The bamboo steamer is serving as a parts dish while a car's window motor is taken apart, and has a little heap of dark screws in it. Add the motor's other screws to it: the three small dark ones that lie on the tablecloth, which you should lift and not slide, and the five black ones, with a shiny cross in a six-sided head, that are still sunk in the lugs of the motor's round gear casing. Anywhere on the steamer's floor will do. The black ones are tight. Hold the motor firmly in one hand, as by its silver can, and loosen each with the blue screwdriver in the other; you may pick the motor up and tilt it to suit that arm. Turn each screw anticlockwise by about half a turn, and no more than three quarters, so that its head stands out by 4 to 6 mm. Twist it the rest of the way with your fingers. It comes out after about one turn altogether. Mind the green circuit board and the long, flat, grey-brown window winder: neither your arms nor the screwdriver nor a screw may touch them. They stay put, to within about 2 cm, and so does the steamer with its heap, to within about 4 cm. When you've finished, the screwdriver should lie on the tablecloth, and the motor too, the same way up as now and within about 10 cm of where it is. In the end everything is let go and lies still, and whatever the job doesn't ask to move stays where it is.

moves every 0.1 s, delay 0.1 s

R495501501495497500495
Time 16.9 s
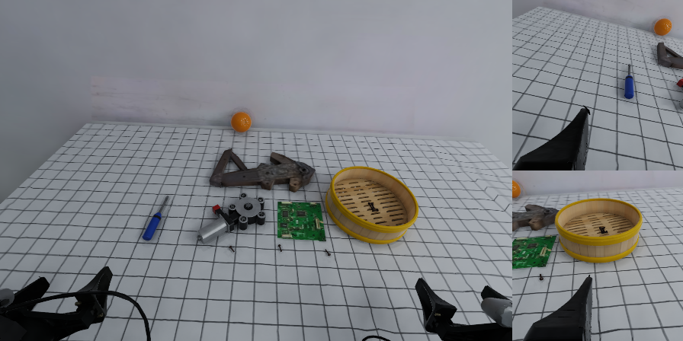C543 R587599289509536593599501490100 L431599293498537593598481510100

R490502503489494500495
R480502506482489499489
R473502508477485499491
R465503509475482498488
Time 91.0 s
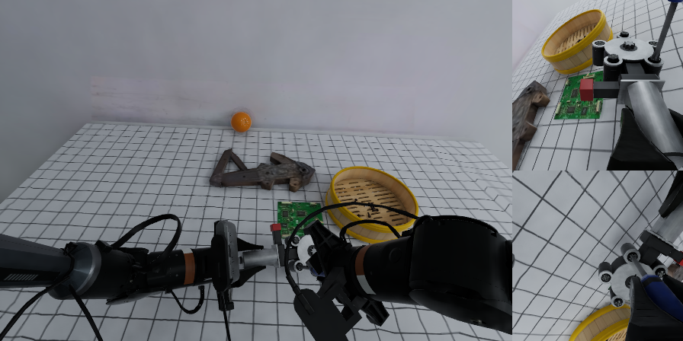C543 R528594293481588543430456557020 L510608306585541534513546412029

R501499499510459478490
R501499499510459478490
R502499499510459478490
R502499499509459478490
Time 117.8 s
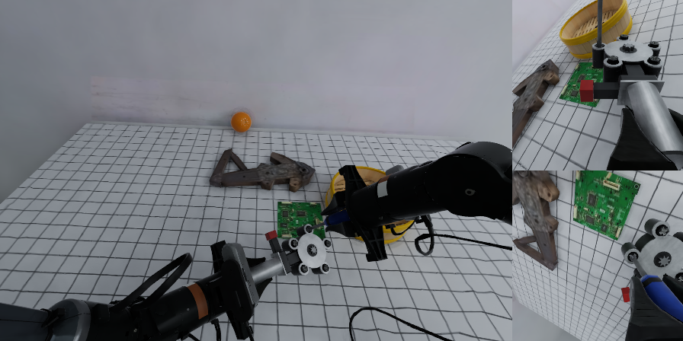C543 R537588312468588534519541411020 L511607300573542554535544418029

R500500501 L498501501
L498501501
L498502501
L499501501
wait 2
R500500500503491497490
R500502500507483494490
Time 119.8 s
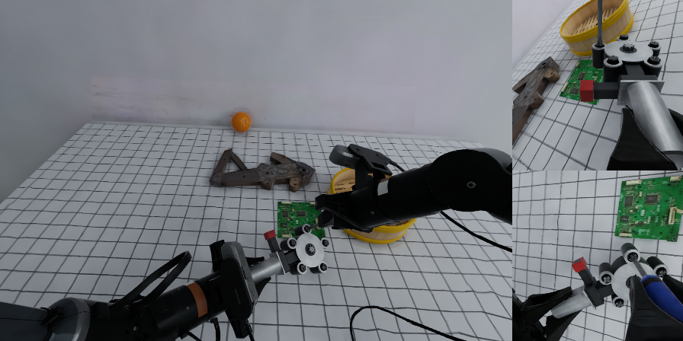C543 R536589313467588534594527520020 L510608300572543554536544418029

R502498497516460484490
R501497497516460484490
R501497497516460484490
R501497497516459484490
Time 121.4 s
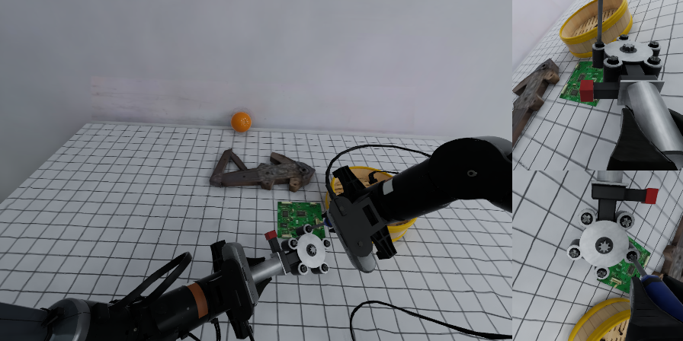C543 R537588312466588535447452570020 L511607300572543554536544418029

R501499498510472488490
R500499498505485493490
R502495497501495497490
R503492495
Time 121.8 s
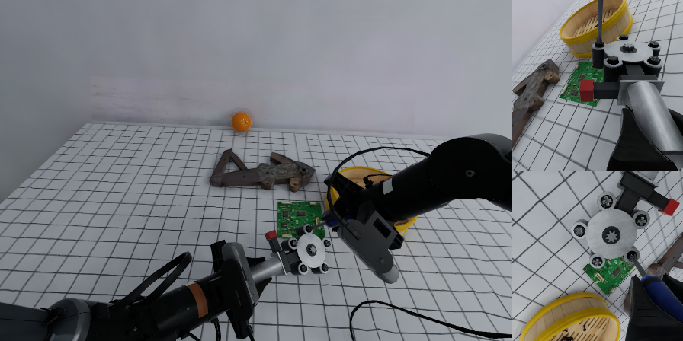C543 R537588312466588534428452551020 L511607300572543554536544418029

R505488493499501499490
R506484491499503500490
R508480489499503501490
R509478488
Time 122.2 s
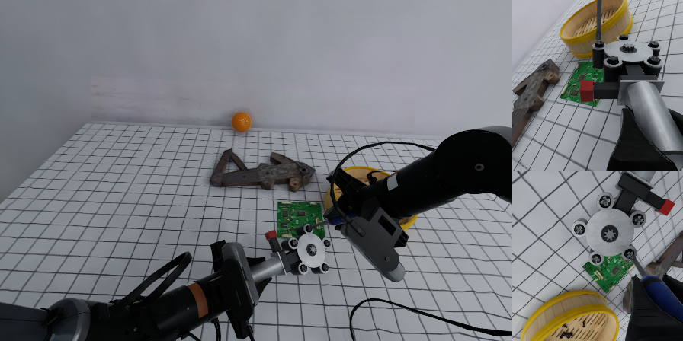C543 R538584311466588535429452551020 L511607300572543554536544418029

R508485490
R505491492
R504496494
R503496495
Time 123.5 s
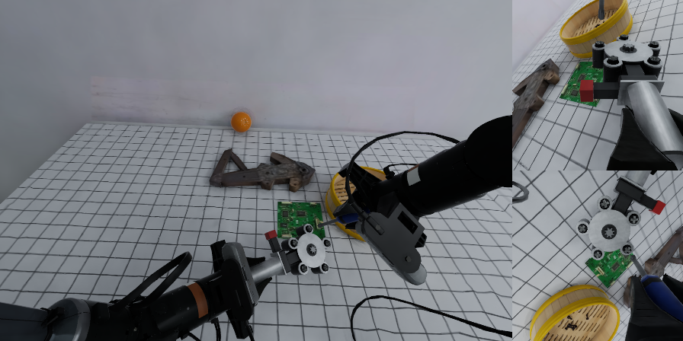C543 R541580308467588535431452555020 L511607300572543554536544418029

R549512519509543515490
R562515526513554520490
R570516530516560524490
R573515531517562526490
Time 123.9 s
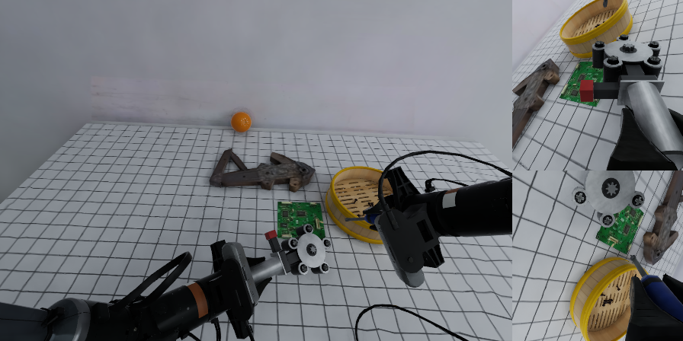C543 R560586314480578560479437575020 L511607300572543554536544418029

R576515532518561528490
R578514531519559529490
R579513530520555530490
R579514530520552531490
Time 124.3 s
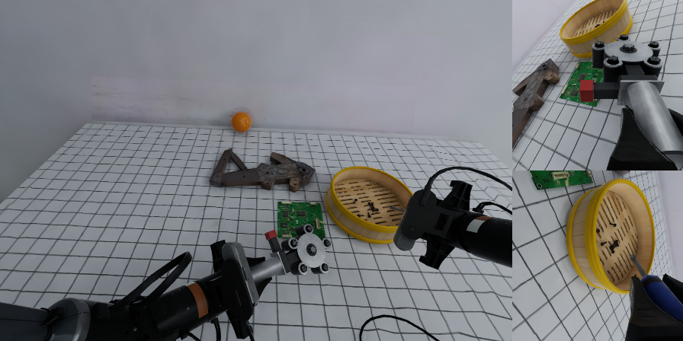C543 R587591322509562578548429551020 L511607300572543554536544418029

R577516529521548530490
R553511520516532522490
R554512519517531523490
R561515522521530526490
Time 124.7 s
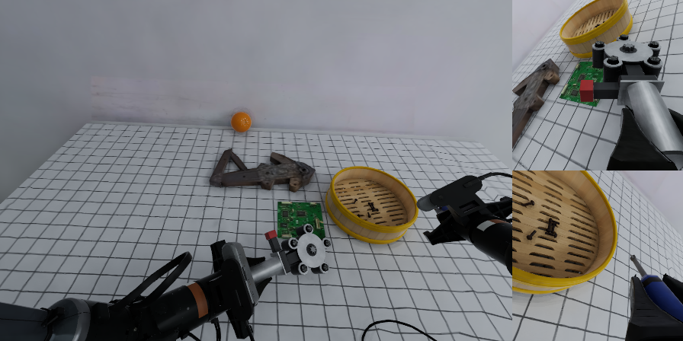C543 R609596329530553580581442508020 L511607300572543554536544418029

R573518526526535531490
R575517529533533533490
R575515530537530533490
R556523523530520524490
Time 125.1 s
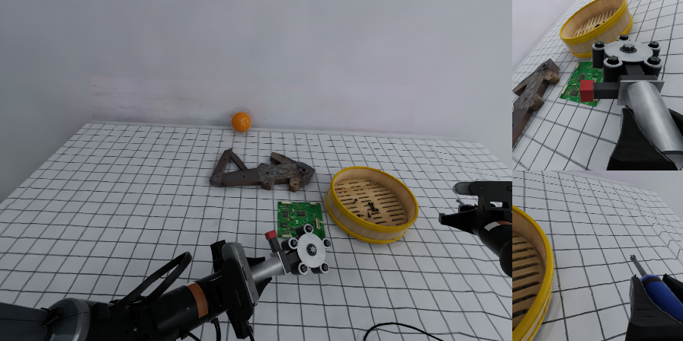C543 R635605336546543578589480459020 L511607300572543554536544418029

R536531516522511514490
R515536510512504505490
R505536506506501500490
R501526504504500498490
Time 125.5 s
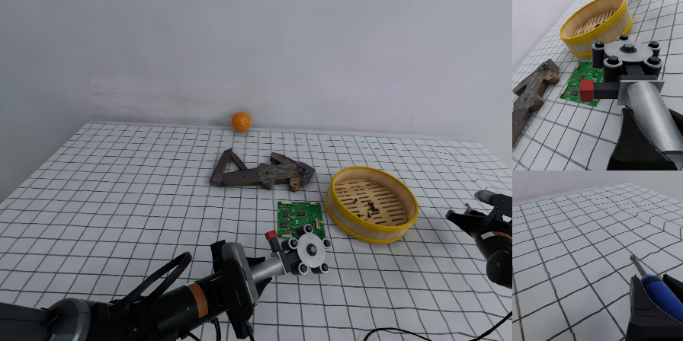C543 R643618340549537579585500448020 L511607300572543554536544418029

R501518503503500498490
R501508503503500498517
R500502502503500497517
R500501501501500498513
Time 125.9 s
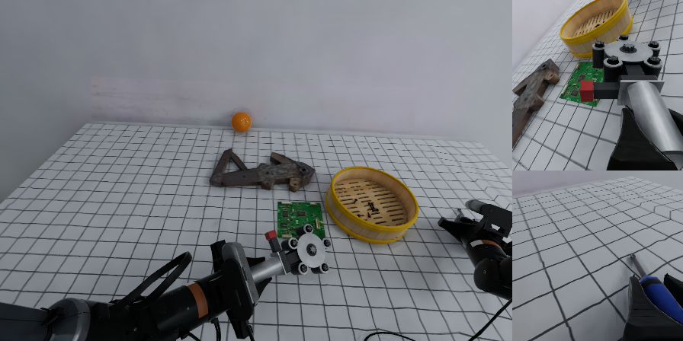C543 R643622340549535580585501448034 L511607300572543554536544418029

hold
hold
hold
hold
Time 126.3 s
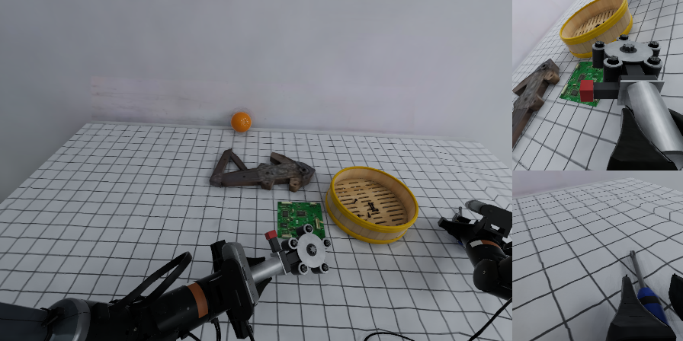C543 R644622340549534580585500447035 L511607300572543554536544418029

hold
hold
hold
hold
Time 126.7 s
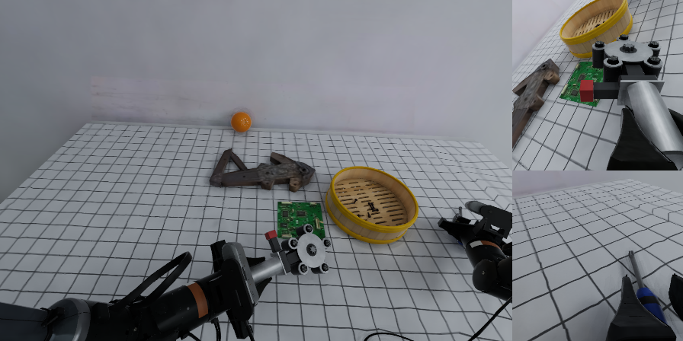C543 R644622340550534580585500447035 L511607300572543554536544418029

R499486500
R500471500
R488460496499499504500
R477456491498499508500
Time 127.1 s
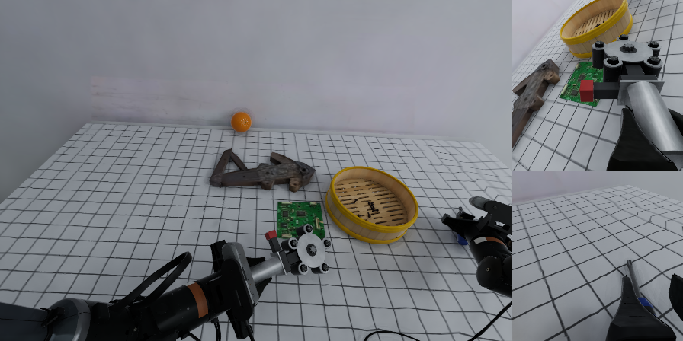C543 R644614341550532580585499447035 L511607300572543554536544418029

R453471483495499519500
R434486477493498527500
R422497472492498532484
R418500469491498534484
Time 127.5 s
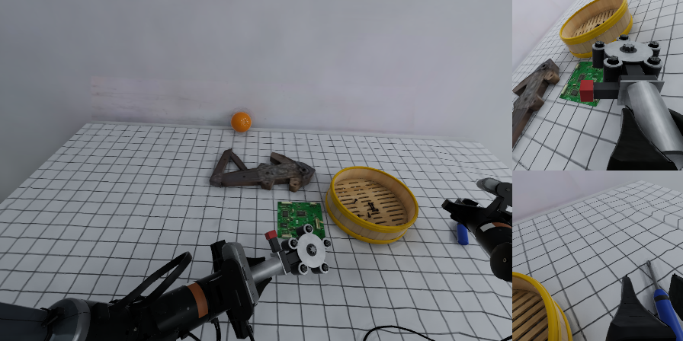C543 R625604336538545580585518450028 L511607300572543554536544418029

R417500468491498534492
R417500467490497533500
R417501466487496533500
R417501466485495532500
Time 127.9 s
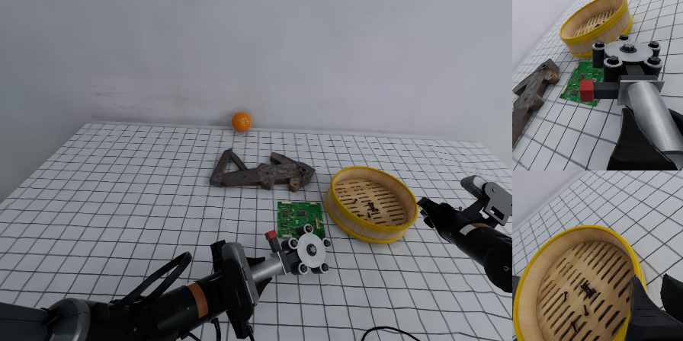C543 R596603328515561578576544451020 L511607300572543554536544418029

R417500466481494531500
R417496467478494530500
R417494467473495526500
R417495466470495523500
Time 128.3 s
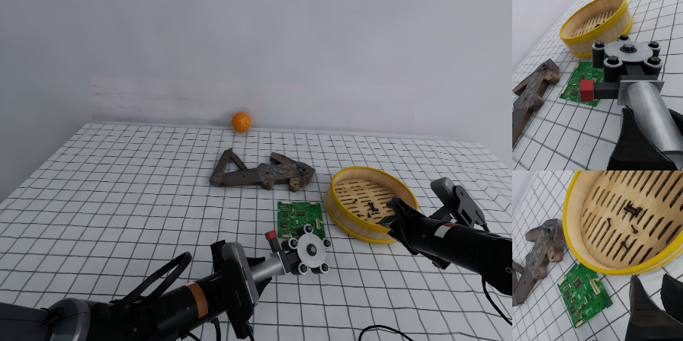C543 R567602319485577563562557446020 L511607300572543554536544418029

R428500470470497517500
R439508475471497512500
R460514484479499506500
R477516492488499503500
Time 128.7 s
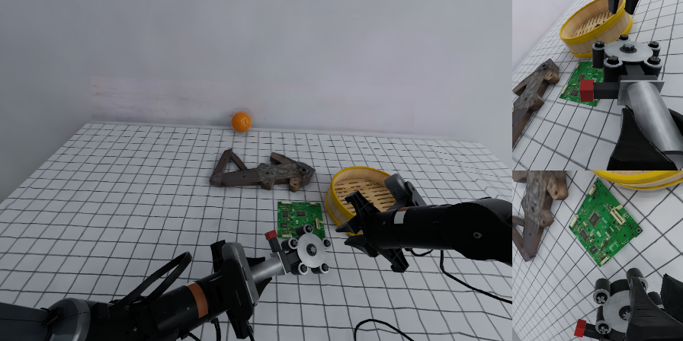C543 R545602313468587539555550433020 L511607300572543554536544418029

R491512496494500500500
R497506497
R499502498
R500500499
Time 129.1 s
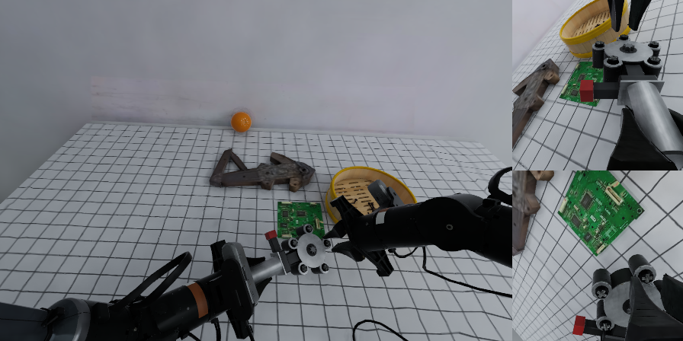C543 R542605312468588535555547431020 L511607300572543554536544418029

hold
hold
R499505500499499500500
R497509500498498500500
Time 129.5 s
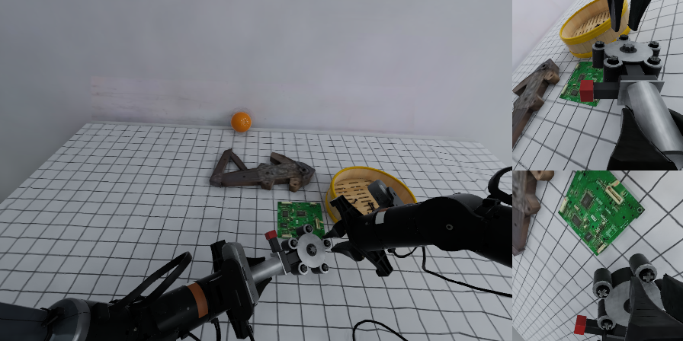C543 R542605312468588534555547431020 L511607300572543554536544418029

R496511501
R496510502
R497508502
R498507501
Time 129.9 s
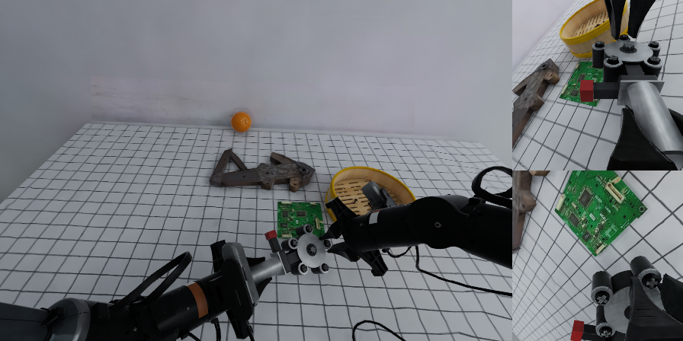C543 R541607313467589533556546431020 L511607300572543554536544418029

R499505499500500500480
R500504498500500500480
R500503498500500501490
R499502498499500501490
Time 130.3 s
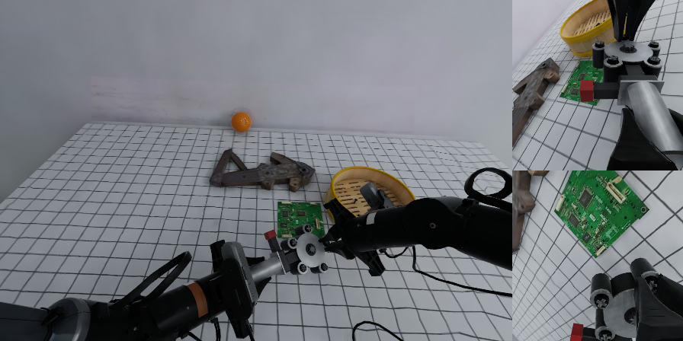C543 R541608313467588533556546431011 L510608300572543554536544418029

R500502499499500500490
R500501499504489496490
R500500499508478492490
R501500498514465487490
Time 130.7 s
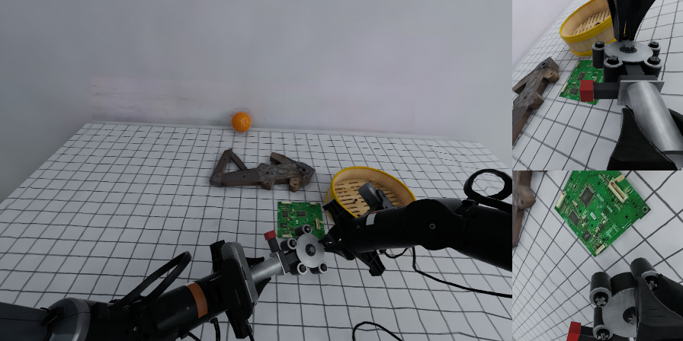C543 R541609313467588533565547440011 L510608300572543554536544418029

R500499498517457484490
R500498498518452482490
R501497498519451481490 L501498500
R501497498519450481490 L501498500
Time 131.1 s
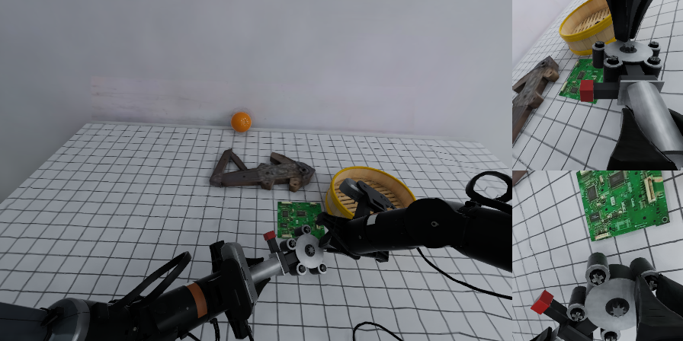C543 R541609313467588533592538489011 L510608300572544554536544417029

R501497498519450482490 L501498500
R500496498519449482490
R500496498519449481490
R500496498519450481490
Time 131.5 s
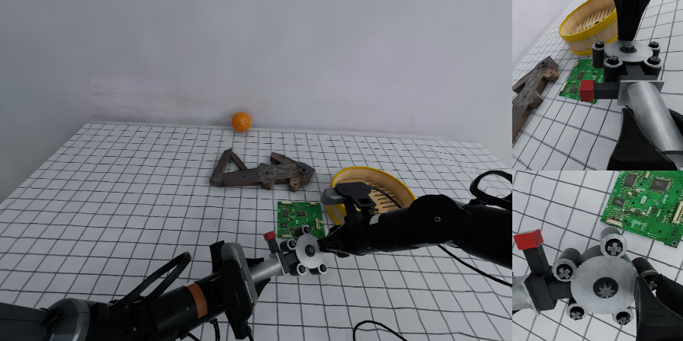C543 R541608313467588533587515547011 L510608300572544554536544417029

R500497498519450481490
R500497498519449481490
R499498498519449481490
R499498498519449481490
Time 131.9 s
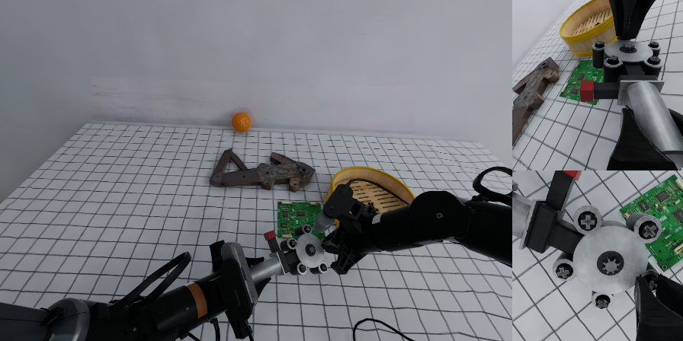C543 R541608313467588534548485586011 L510608300572543554536544418029

R500498498519449481490
R500498499519449481490
R500498498518449480490
R499498498518450480490
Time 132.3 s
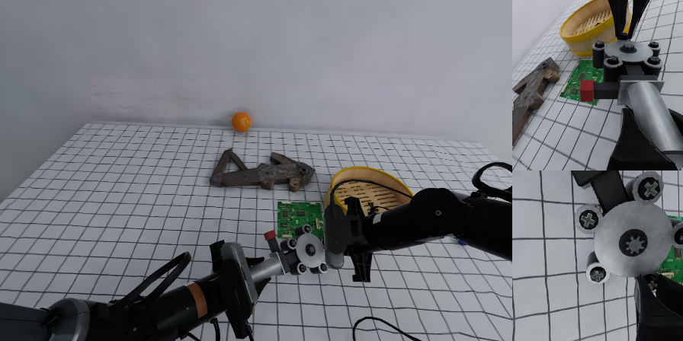C543 R541608313466588534490461591011 L510608300572543554536544418029

R500499498518450480490
R500498498512466487490
R500496497506481493490
R502493496501493498490
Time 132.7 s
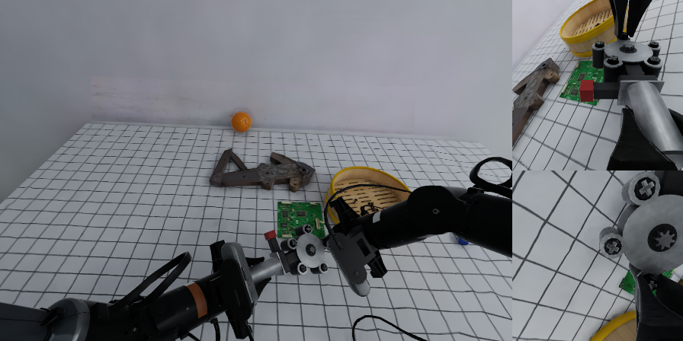C543 R541607313466588534448453571011 L510608300572543554536544418029

R503490495
R505484493
R505480492
R506478491 L499503500
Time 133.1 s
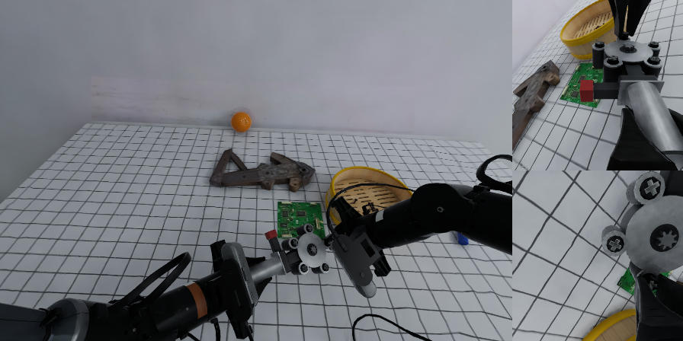C543 R542605312466588534446453570011 L511606300573541554535545418029

R506478491 L498505501
R504483493 L498505501
R502489495 L498505500
R503494497 L498504501
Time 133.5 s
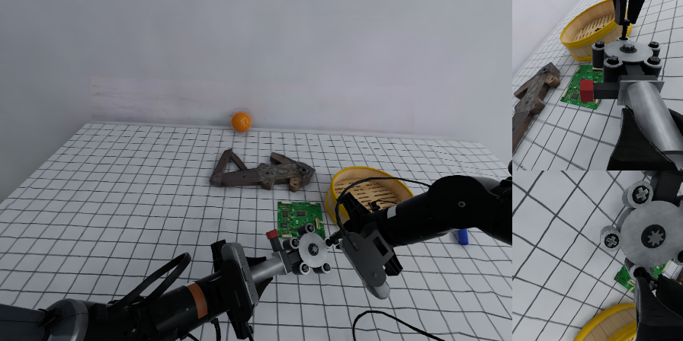C543 R543601309466588532445453569011 L511607300573542554535545418029

R502494499 L499503501
R502494499 L499502501
R502495499
R503496499
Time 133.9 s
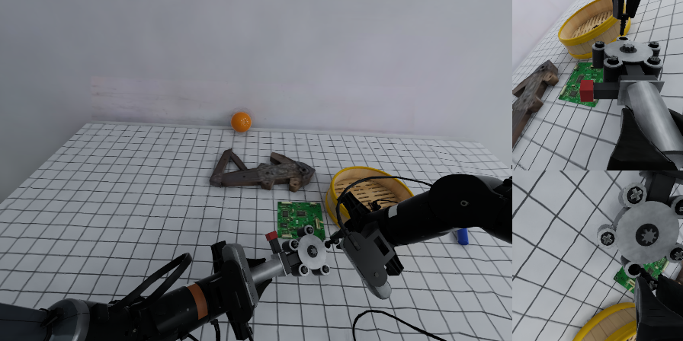C543 R543600310465588533445453569011 L511607300573543554535544417029

R502498499
hold
hold
hold
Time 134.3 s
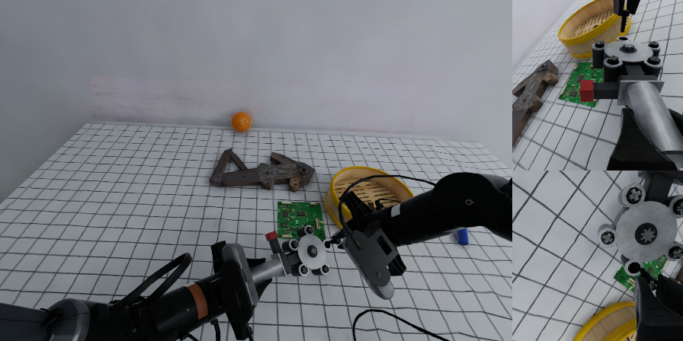C543 R543599309465588533446453569011 L511607300573543554535544417029

R503496502499506500490
R505492504497511501490
R518490514491530505490
R530492522486547508490
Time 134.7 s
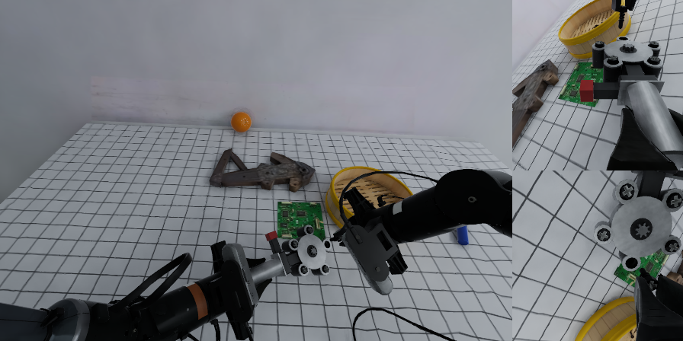C543 R546597311468588534456454577011 L511607300573543554535544417029

R537496527484558510490
R538502528483562511490
R538505529483562512490
R538505529484563512490
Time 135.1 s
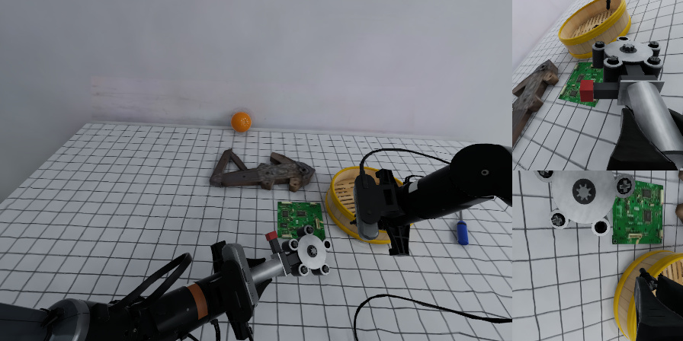C543 R559595320482591536522468592011 L511607300573543554535544417029

R538505529485563513490
R538505528486563513490
R538506528488563513490
R538506528489564513490
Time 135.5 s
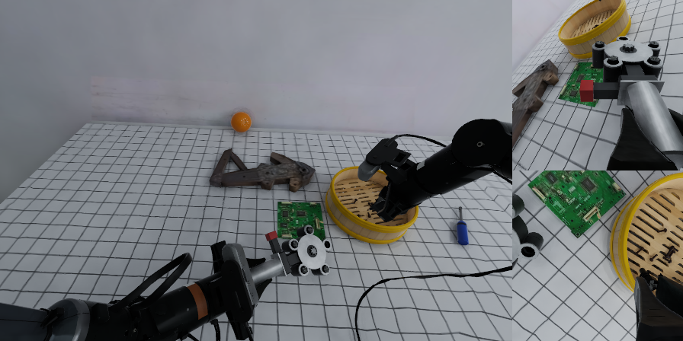C543 R572595330493595532583488555011 L511607300573543554535544417029

R538508529491564513490
R539510530492564514490
R531518523494551511490
R522526516496538508490
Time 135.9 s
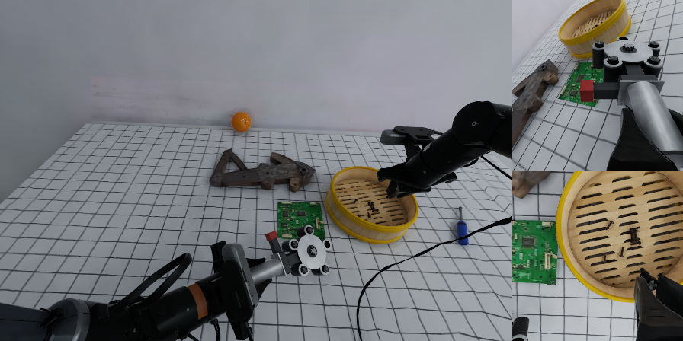C543 R584597339500597526599504486011 L511607300573543554535544417029

R510537509498519504490
R504545508500508502490
R502543505
R500536504
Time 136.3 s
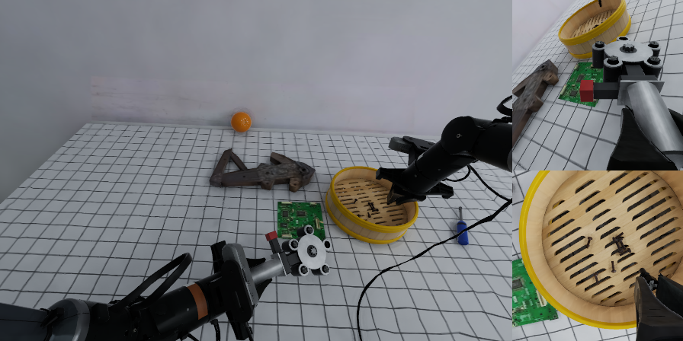C543 R587608340501597523595506470011 L511607300573543554535544417029

R499522503501500500514
R499513503501500500509
R498508502501500500505
R498507502
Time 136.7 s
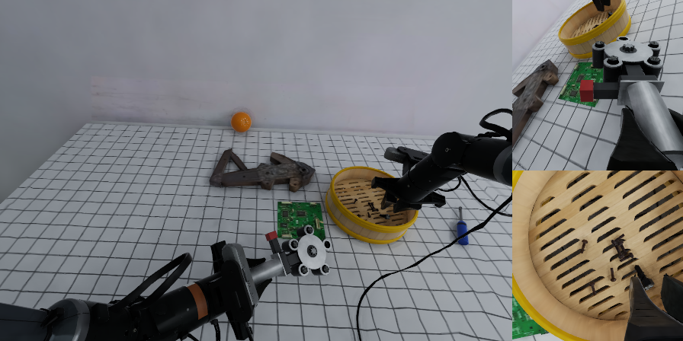C543 R587612341502597524595506469020 L511607300573543554535544417029

R498507501
R498507501
R498506501
R498504500
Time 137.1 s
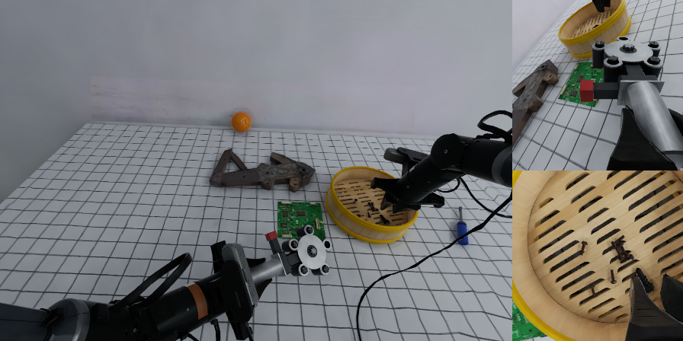C543 R588613341502597524595506469020 L511607300573543554535544417029

R498502500
hold
hold
hold
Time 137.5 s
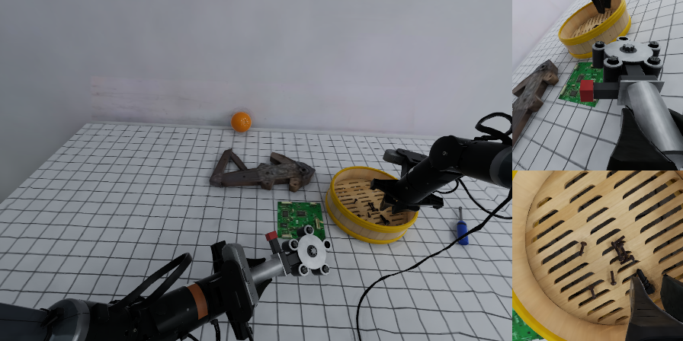C543 R588614341502597524595506469020 L511607300573543554535544417029

R496492498500501501500
R492483496500503502500
R472476485500517509500
R453470474501530515500
R439471466501538520500
R436477462500540523500
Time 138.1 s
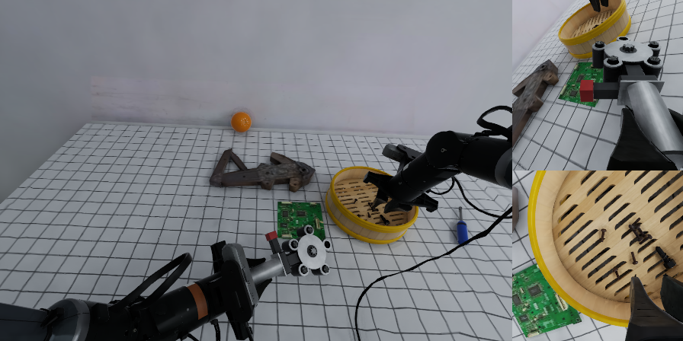C543 R574606335495596526582519447020 L511607300573543554535544417029

R437479462499539524500
R438479465499538525500
R438478466497537526500
R438478467496536528500
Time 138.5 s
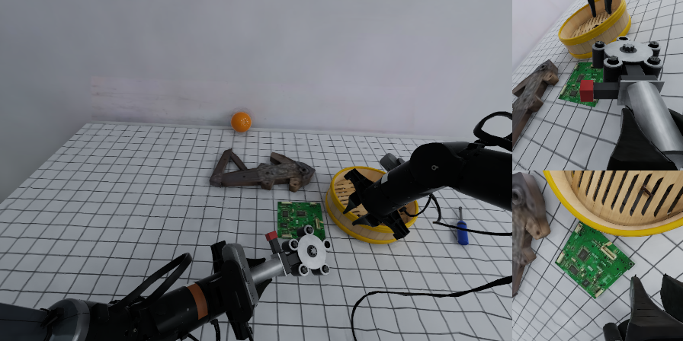C543 R551601323481594529544535417020 L511607300573543554535544417029

R447486474495530525500
R455493481495525521500
R471500491497515512500
R483504498499508506500
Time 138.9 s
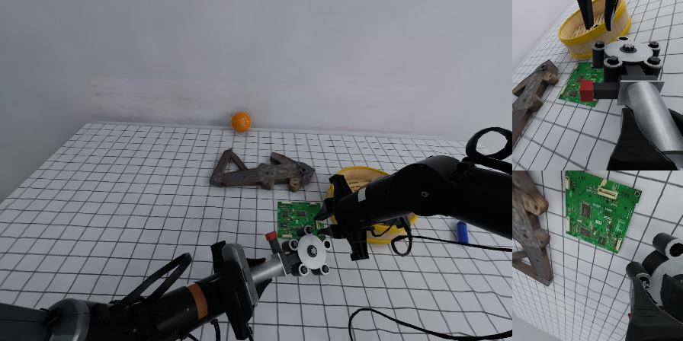C543 R534599316467589531508536407020 L511607300573543554535544417029

R493504502
R499504502
R501502501
hold
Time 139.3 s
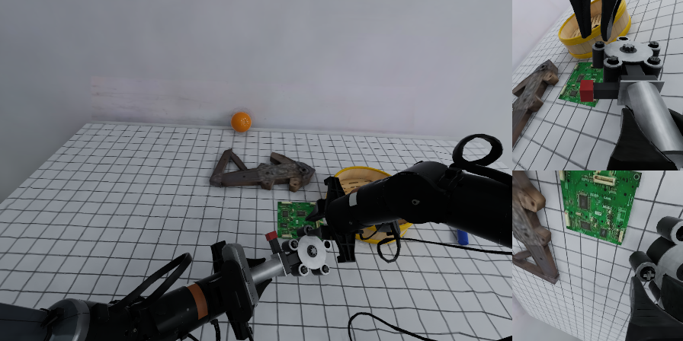C543 R532599316466588533505536407020 L511607300573543554535544417029

hold
hold
hold
hold
hold
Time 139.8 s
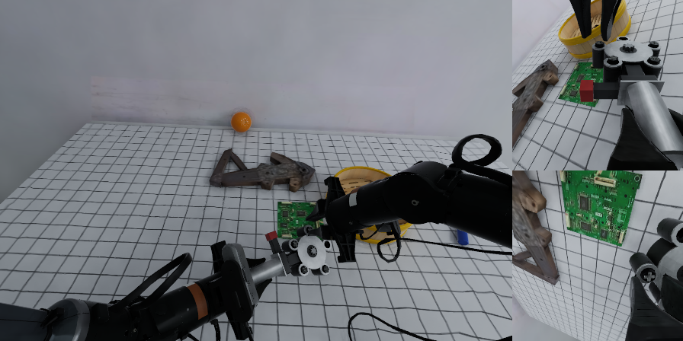C543 R533599316467588533506537407020 L511607300573543554535544417029

hold
R501501498501500500500
R502501497
R500503499502499500500
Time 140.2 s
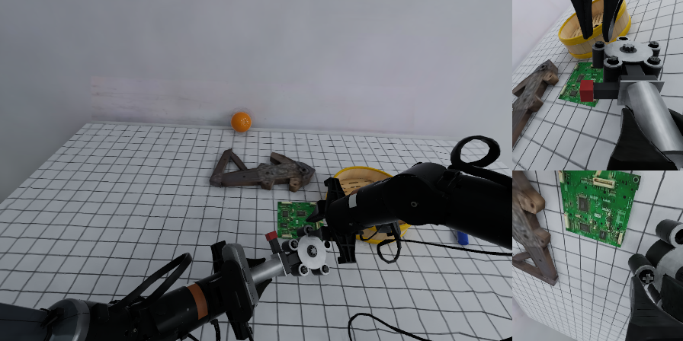C543 R533601316467589532506536407020 L511607300573543554535544417029

R498503502
R496503504
R496505505502499500500
R497506504
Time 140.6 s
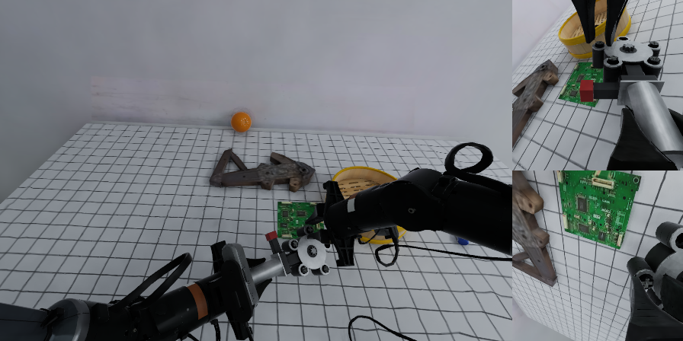C543 R532602316467588534507538408020 L511607300573543554535544417029

R498505503
R498503502500500500481
R499502501500500500481
R499501501500500500489
